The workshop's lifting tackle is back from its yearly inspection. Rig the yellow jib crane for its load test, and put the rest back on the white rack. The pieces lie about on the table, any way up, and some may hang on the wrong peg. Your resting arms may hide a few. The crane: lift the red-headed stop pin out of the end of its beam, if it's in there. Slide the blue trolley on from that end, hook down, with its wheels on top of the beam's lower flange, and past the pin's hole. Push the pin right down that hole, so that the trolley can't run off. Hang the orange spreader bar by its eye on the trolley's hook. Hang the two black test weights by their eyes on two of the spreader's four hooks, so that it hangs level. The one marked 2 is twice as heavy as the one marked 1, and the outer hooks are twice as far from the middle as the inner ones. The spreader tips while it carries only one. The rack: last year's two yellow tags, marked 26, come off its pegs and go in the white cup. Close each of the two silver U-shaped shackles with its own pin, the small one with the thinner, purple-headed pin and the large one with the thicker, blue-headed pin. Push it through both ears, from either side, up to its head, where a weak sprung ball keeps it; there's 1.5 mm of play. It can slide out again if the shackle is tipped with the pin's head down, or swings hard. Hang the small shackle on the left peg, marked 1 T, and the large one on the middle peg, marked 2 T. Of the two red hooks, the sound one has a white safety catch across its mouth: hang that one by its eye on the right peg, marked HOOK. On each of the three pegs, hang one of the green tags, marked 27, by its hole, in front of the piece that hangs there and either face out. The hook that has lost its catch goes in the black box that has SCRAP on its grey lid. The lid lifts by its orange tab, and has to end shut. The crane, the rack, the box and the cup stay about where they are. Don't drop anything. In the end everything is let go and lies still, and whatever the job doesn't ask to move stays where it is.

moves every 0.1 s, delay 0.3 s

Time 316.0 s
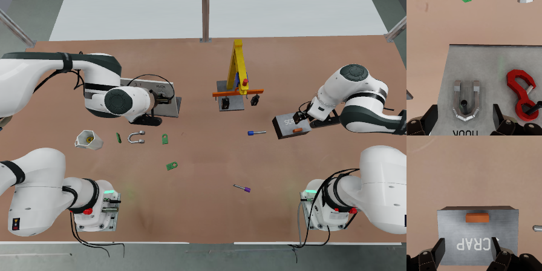C569 R622703342503600501402503482068e707598269 L452682363506584554401500510077e362565275

L503496506
L501497504
L500499502
hold
hold
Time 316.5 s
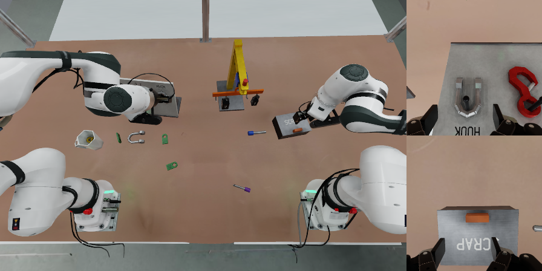C569 R622703342503600501402503482068e707598269 L453681364507584554401501512077e362565275

L500506504
L501512508
L500518511500500501500
L500523514
L501524515501500504500
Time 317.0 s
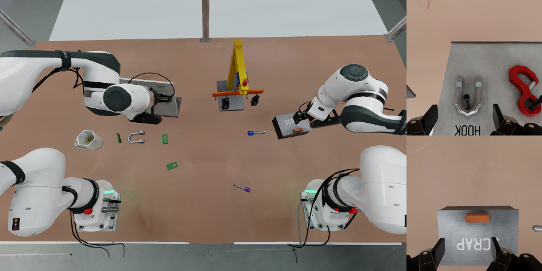C569 R622703342503600501402503482068e707598269 L453681364508584554401501512077e363565275

L502520514502500504500
L504517514502500504500
L504515513502500503500
L503515512502500502500
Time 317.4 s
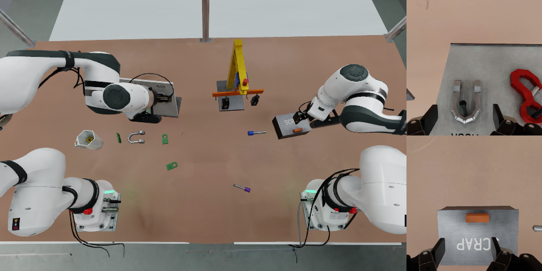C569 R622703342503600501402503482068e707598269 L452685366509585552401503512077e366565276

L502514511
L501514510
L501513510502499502500
L502512509502499502500
